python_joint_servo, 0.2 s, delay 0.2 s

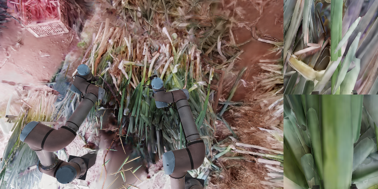R joints 111 -42 62 -112 -95 27, 704 -65 493, 8 -8 -99, 11 99 -7, 41. L joints 79 -55 87 -118 -85 -28, 681 476 477, -3 9 -99, -30 95 10, 41. Camera 405 5 1937, 16 3 -99, 17 -99 0
right.servo_j([1.935, -0.729, 1.076, -1.957, -1.662, 0.478])
right.gripper.move(0.041)
left.servo_j([1.376, -0.967, 1.513, -2.059, -1.485, -0.488])
left.gripper.move(0.041)

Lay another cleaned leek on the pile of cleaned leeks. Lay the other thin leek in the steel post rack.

right.servo_j([1.930, -0.712, 1.093, -1.989, -1.661, 0.474])
right.gripper.move(0.037)
left.servo_j([1.380, -0.946, 1.529, -2.096, -1.488, -0.484])
left.gripper.move(0.037)
